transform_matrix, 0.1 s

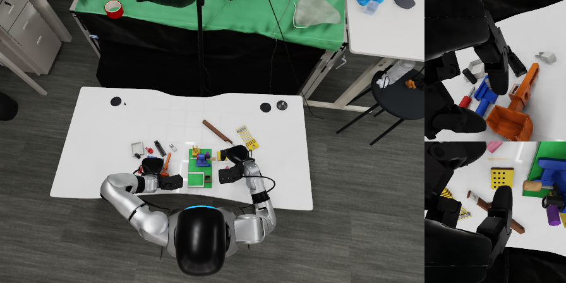R 268 -98 102, -9 26 -96, 82 57 7, 41, tips 2 60 135, 0 111 130, -42 45 65. L 242 202 65, -6 19 -98, -98 20 9, 33, tips 13 -64 127, 12 -105 132, -36 -43 61. Camera -3 -33 1091, 36 0 -93, -2 -100 0
right matrix: -0.566 0.819 -0.092 0.268 0.781 0.568 0.259 -0.098 0.264 0.075 -0.962 0.102; gripper: 0.041; thumb: 0.002 0.060 0.135; index: 0.000 0.111 0.130; middle: -0.042 0.045 0.065
left matrix: -0.210 -0.976 -0.055 0.242 -0.962 0.196 0.188 0.202 -0.173 0.092 -0.981 0.065; gripper: 0.033; thumb: 0.013 -0.064 0.127; index: 0.012 -0.105 0.132; middle: -0.036 -0.043 0.061

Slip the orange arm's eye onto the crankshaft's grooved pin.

right matrix: -0.565 0.820 -0.091 0.268 0.782 0.568 0.259 -0.099 0.264 0.075 -0.962 0.102; gripper: 0.047; thumb: 0.003 0.060 0.135; index: 0.000 0.110 0.130
left matrix: -0.227 -0.967 -0.115 0.245 -0.969 0.236 -0.071 0.212 0.096 0.095 -0.991 0.064; gripper: 0.040; index: 0.012 -0.104 0.132
